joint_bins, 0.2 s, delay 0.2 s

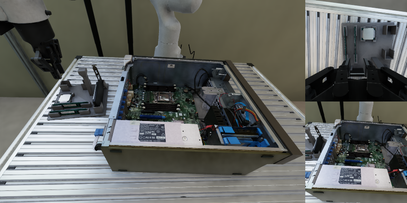R joints -6 10 -10 -125 2 135 -11, 533 -158 186, 0 -1 -100, -78 -63 1, 26. Camera 709 295 453, -62 -32 -72, -50 86 5

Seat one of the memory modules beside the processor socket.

127 138 129 126 131 140 126 78
